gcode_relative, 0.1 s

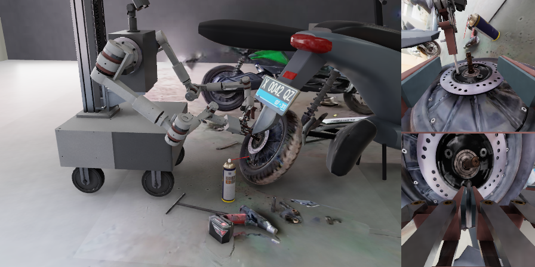R 618 49 305, 79 46 -41, -19 81 55, 6. L 595 163 316, 2 -90 -44, -47 38 -80, 78. Camera 514 -1775 953, -9 93 -34, 99 10 0

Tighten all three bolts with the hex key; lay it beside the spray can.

T1 G91 G1 X-0.7 Y4.2 Z1.0 A-2.2 B0.8 C-2.2 S0.0
T2 G91 G1 X0.0 Y0.0 Z0.0 A0.0 B0.0 C0.0 S78.2
